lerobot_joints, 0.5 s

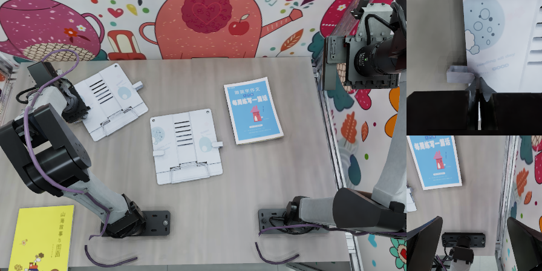R joints -12 85 110 -87 -6 -11, 276 -278 319, 48 1 -88, 1 -100 0, 87. L joints 30 108 68 -25 0 -3, 346 431 30, 36 22 -91, 54 -84 1, 0. Camera -23 28 810, 35 0 -94, -2 -100 -1
{"right_j1.pos": -11.8, "right_j2.pos": 85.4, "right_j3.pos": 110.5, "right_j4.pos": -86.9, "right_j5.pos": -5.8, "right_j6.pos": -10.9, "right_grip.pos": 100, "left_j1.pos": 30.1, "left_j2.pos": 108.4, "left_j3.pos": 68.3, "left_j4.pos": -25.1, "left_j5.pos": -0.4, "left_j6.pos": -2.6, "left_grip.pos": 0}

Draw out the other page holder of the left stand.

{"right_j1.pos": -11.8, "right_j2.pos": 85.4, "right_j3.pos": 110.5, "right_j4.pos": -86.9, "right_j5.pos": -5.8, "right_j6.pos": -10.9, "right_grip.pos": 100, "left_j1.pos": 30.0, "left_j2.pos": 108.6, "left_j3.pos": 69.1, "left_j4.pos": -26.9, "left_j5.pos": -1.0, "left_j6.pos": -2.8, "left_grip.pos": 0}
